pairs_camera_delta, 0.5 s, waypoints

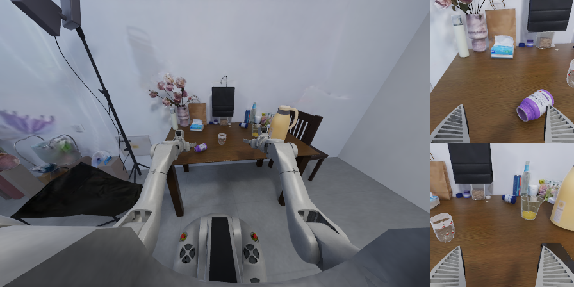R 274 -22 868, 3 -12 99, 100 1 -2, 119. L -208 3 877, -1 -7 100, 100 2 1, 119. Base. Camera 575, 0 -86 -50

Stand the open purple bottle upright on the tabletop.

R: position x=+0 y=+0 z=+0 rotation rx=-0.1 ry=+0.0 rz=+0.0 grip=+1 | L: position x=+0 y=+0 z=+0 rotation rx=-0.1 ry=+0.0 rz=+0.0 grip=-1 | base forward=+23 left=+4 turn_left=-2.7
